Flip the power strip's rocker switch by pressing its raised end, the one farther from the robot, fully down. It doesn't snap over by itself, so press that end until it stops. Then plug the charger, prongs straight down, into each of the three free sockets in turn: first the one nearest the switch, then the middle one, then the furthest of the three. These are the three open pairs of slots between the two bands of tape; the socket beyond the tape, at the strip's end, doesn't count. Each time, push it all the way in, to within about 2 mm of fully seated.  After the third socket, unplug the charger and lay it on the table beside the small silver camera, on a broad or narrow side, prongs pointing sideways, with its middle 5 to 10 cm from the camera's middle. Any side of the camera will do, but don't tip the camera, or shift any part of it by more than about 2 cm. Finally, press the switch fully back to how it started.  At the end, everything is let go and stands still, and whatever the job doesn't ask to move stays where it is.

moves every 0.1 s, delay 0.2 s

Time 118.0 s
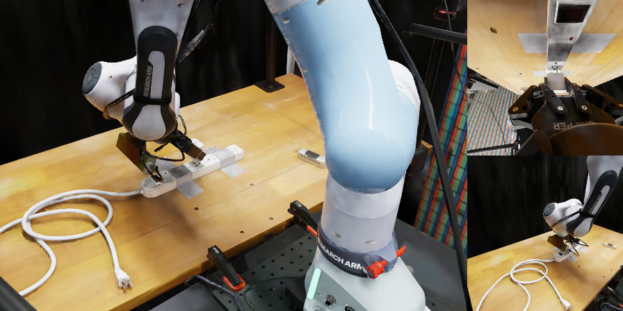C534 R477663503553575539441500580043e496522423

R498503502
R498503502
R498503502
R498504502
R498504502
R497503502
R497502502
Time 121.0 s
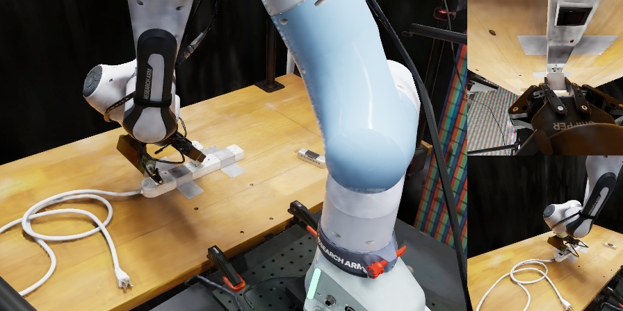C534 R477665503553575539441500580043e495523423

R496502503
R495500503
R495500503
R495500503
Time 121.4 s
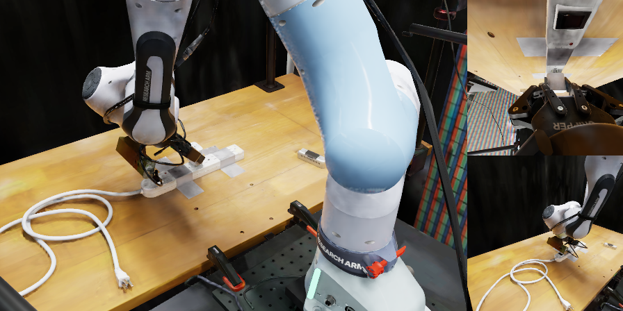C534 R477666503553575539440500580043e494524423

R496500503
R497500502
R498500502
R499500501
R500500501
R501500500
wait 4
R500504500
R500508500501501500490
R500508500
R500512500
R500516500
R500516500
R500518500
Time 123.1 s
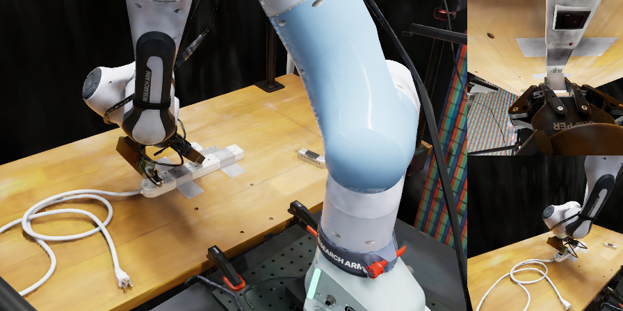C534 R477666503553575539441499581043e494524423

R500521500
R500523500
R500524500
R500526500
R500525500
R500523500
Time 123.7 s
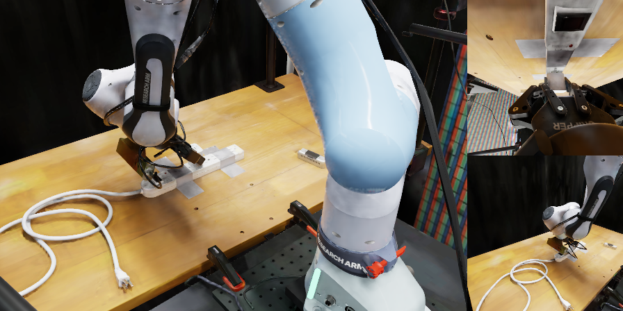C534 R477667503553575539441499581043e493525424

R500522499
R500523499
R500525499
R500527499
R500529499
R500531499
R500533499
R500535499
R500537499
R500539499
R500541499
R500500500500500500490
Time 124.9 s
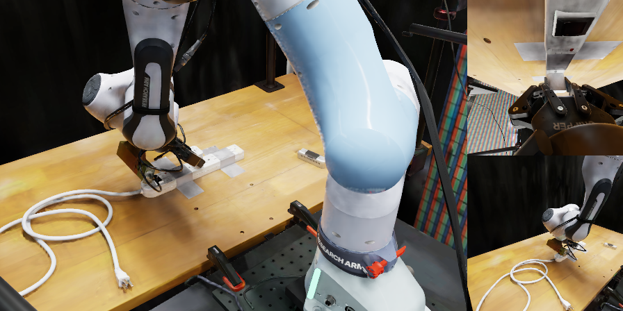C534 R477669503554575539442499581043e492526424

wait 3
R500495500
R500490500
R500485500
R500480500
R500476500
R500472500
R500469500
R500465500
R500462500
R500460500
R500459500
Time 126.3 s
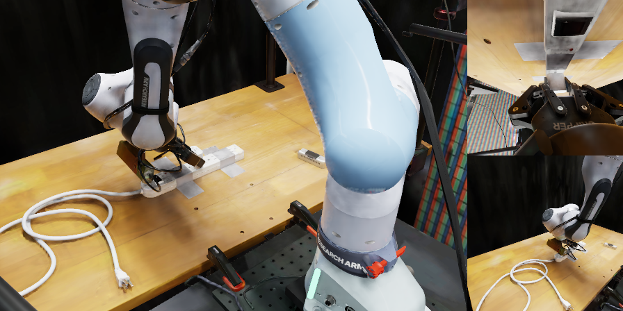C534 R477668503554575539442499582043e492526424

R500458500
R501458500
R501459500
R505464502
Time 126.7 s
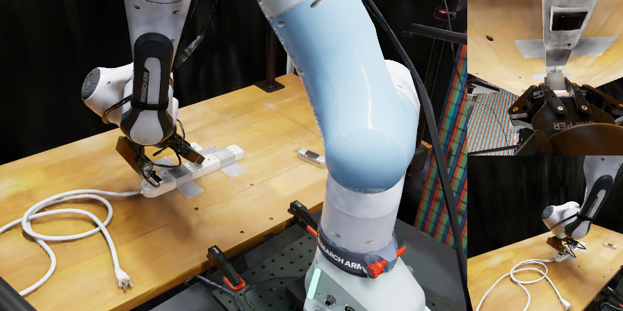C534 R477665503554575538443499582043e494524423

R512472501499498498490
R518483501499498497490
R521490501499497497490
R520493501499497497490
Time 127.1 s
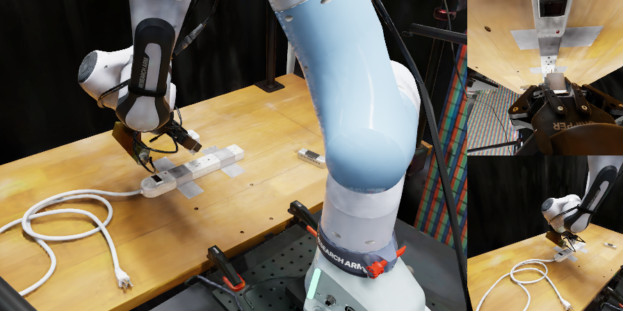C534 R475658505553576539443497582043e497521422

R517494501498497498490
R514496501498497499490
R512498501498497499490
R511500501499496499490
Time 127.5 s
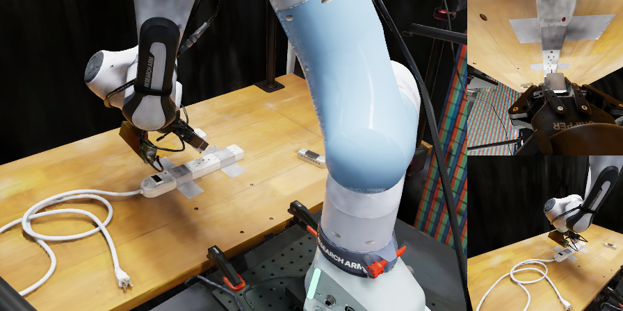C534 R479658507554574539444498583043e498520423

R510500501499496499490
R508499500499497499490
R507498500499497499490
R505497500499497499490
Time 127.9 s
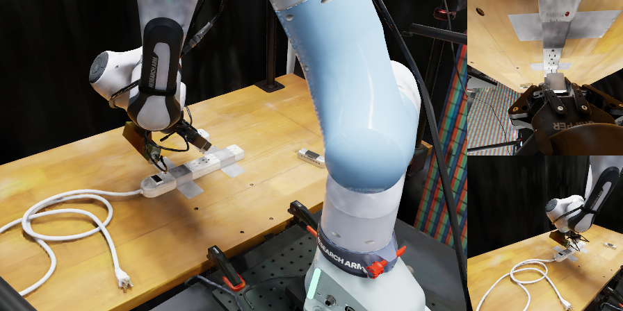C534 R481659507554575539443498582043e498520423

R505497500499497499490
R505497499499497499490
R505497499499497499490
R505497499499497499490
R506496499499497499490
R506496500499497499490
R505496499
R504496499
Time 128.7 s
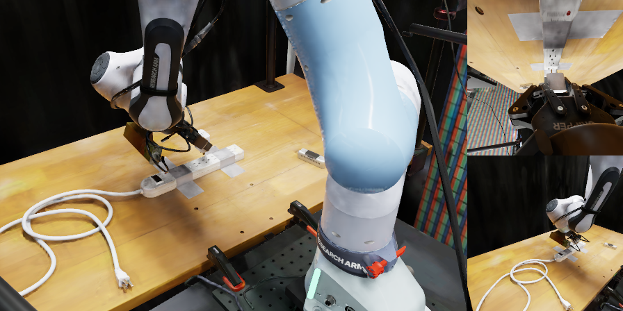C534 R481659507554575539443498582043e498520423

R503496499
R503496499
R503496499
R502495498
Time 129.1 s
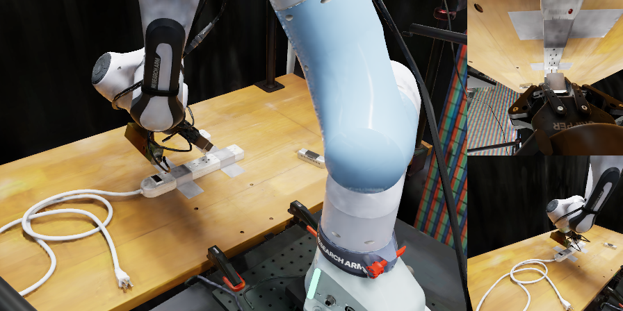C534 R482659508553575539442498582043e498520423

R502495498
R502495498
R501495498
R501495498
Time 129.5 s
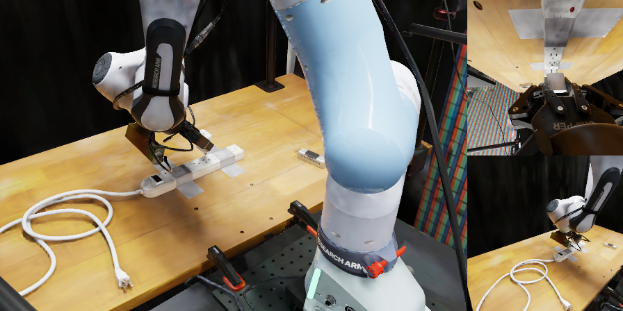C534 R482659508553575540442499581043e498520423

R501496497
R501496497
R501496497
R500496498
R500496498
R500496498
R500497498
R500497498
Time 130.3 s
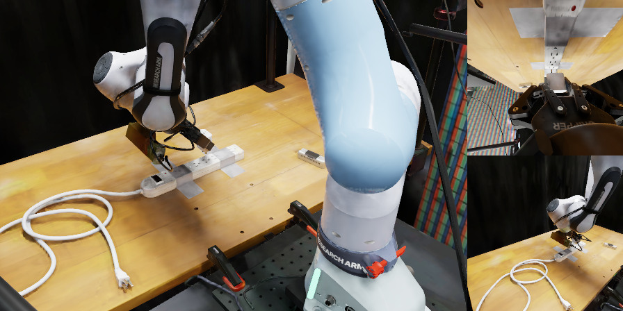C534 R482659508553575540441499581043e499520423

R500497499
R500501498501501500490
R500505498
R501509499
R500512499
R500513500
R500514501
R500512502502502501490
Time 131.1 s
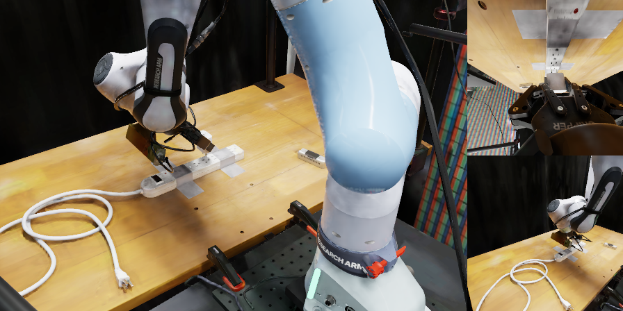C534 R483660507553575540441499581043e499520423

R499511502502502501490
R499509503502502501490
R499508503502502500490
R500507503502502500490
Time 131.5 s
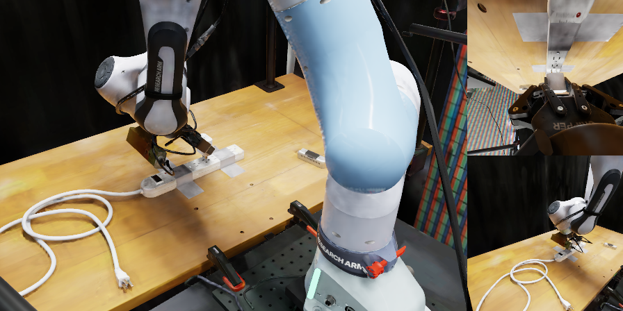C534 R483661506553575539440499580043e498521423

R500507503502502500490
R499507503502502500490
R499507503502502500490
R499507503503502500490
R499507503503502500490
R499507503502502500490
R498507503502502500490
R498507503502502500490
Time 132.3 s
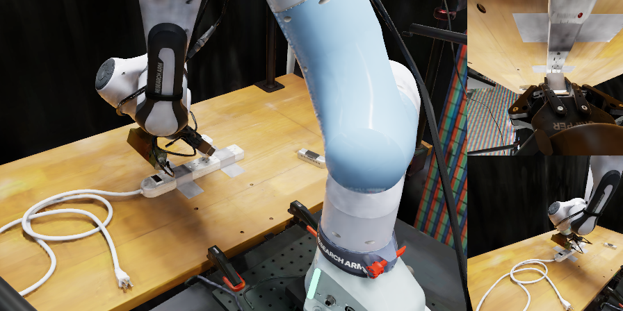C534 R483662506553575539441499580043e497521423

R498507503502502500490
R498508503502502500490
R498508503502502501490
R498507504
R497506504
R498504504
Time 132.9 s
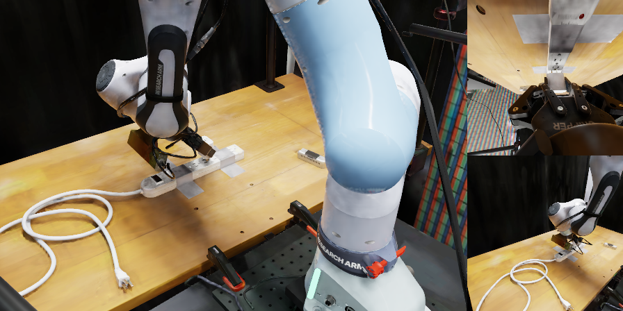C534 R483663506553575539441499581043e497522424

R498504504
R498504504
R498505504
R498506504
R498506504
R498506505
R498506505
R498505505
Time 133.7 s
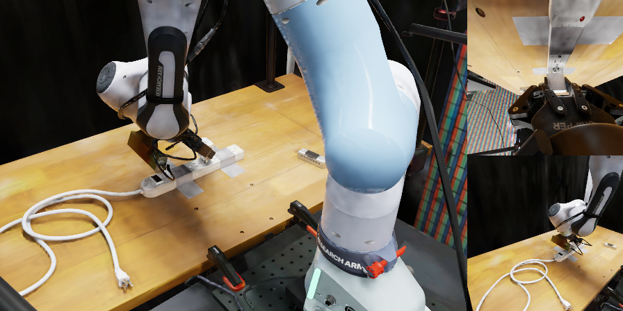C534 R483664506553575539441499581043e496522424

R497505505
R497504505
R497504505
R497504505
R497504505
R497504505
R498504505
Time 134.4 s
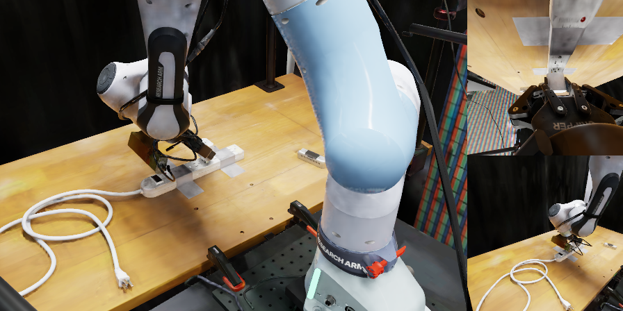C534 R483664506553575539441499581043e496522424

R499504504
R499504503
R500504502
R500504502
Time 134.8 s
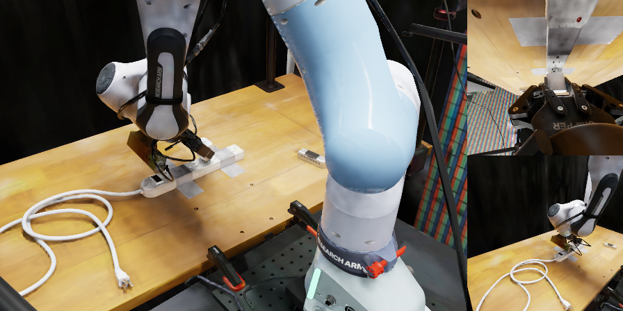C534 R483664507553575540442498581043e496523424

R500504503
R500504503
R500504504
R500504504
R500503505
R500502505
R500501505
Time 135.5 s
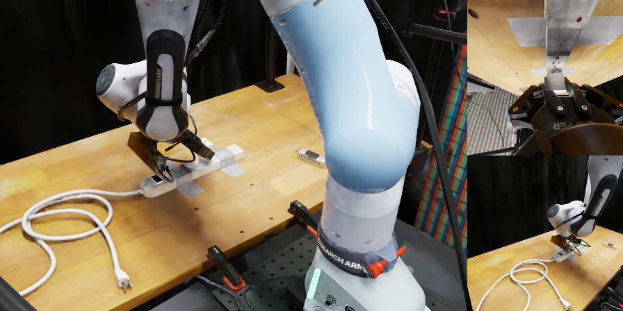C534 R483665507553575540442498581043e495523424

R499501505
R499500505
R499500505
R499500504
R499500503
R499500502
R499500501
R499500500
R499500499
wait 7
R499504500501501500490
R499508500
R499508500
R499512500
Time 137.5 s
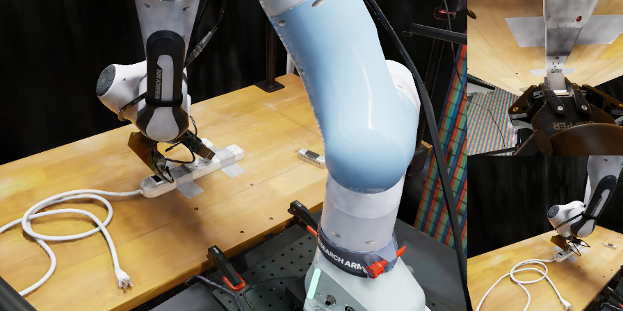C534 R483665507553575540442497582043e495524424

R499516500
R499516500
R499518500
R499520500
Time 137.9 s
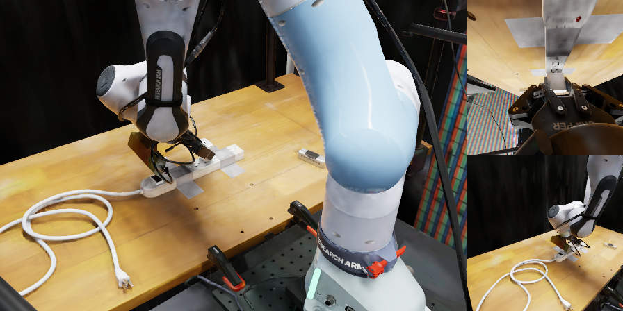C534 R483666507553575540443497582043e495524424

R499522500
R499524500
R499526500
R499528501
R499529500
R499530500
R500528500
R500526500
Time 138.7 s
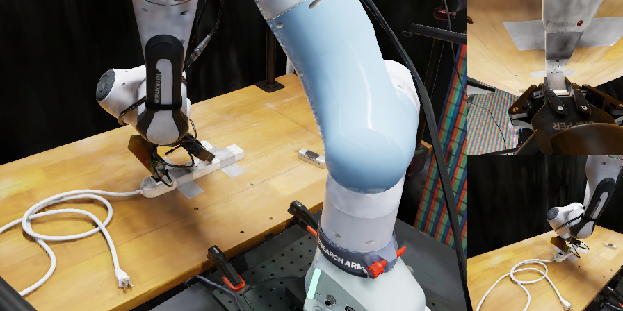C534 R483668507554574540443497582043e494525425

R500527500
R500529500
R500531500
R500533500
R500535500
R500537500
R500539500
R500541500e478530506
R500543500e477531506
R499545500
R499547500
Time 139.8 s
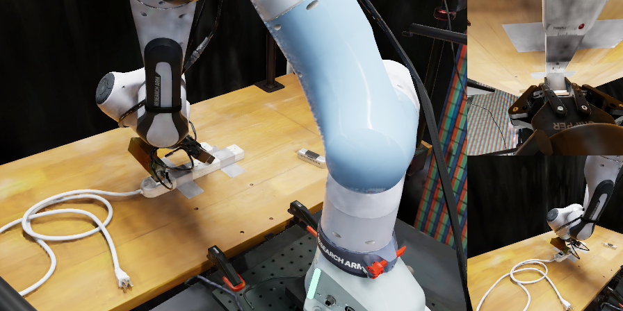C534 R483669507554574541443496582043e493526425

R500500500500500500490
hold
hold
hold
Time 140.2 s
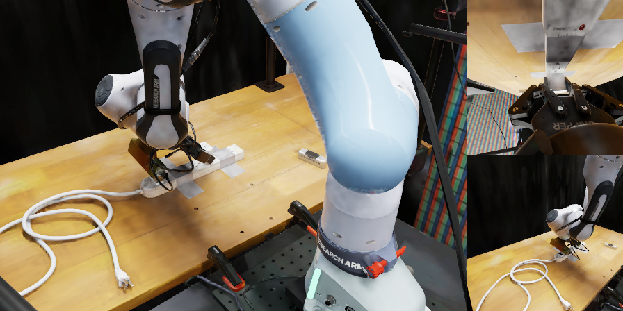C534 R483669507555573542443496582043e492527424

R500495500
R500490500
R500485500
R500480500
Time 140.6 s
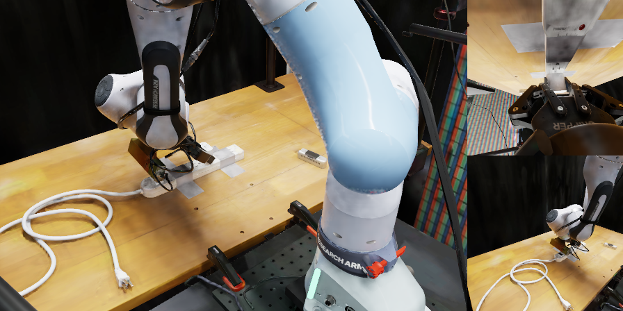C534 R483669507555573542443496582043e491527423

R500476500
R500473500
R500469500
R500466500
